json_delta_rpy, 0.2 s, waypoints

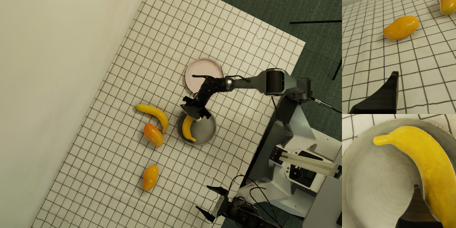R 381 12 36, 2 58 -82, 97 -20 -13, 46. L 183 309 129, 86 6 -51, -10 -96 -27, 91. Camera 433 118 1435, 3 -5 -100, -90 -44 0

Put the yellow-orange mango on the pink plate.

{"right": {"position": {"x": -4.6, "y": -25.7, "z": 31.2}, "rotation": {"roll": -1.0, "pitch": -0.3, "yaw": 0.1}}, "left": {"position": {"x": 16.4, "y": 3.6, "z": 0.8}, "rotation": {"roll": 6.7, "pitch": 9.3, "yaw": -3.8}, "grip": 0.90}}
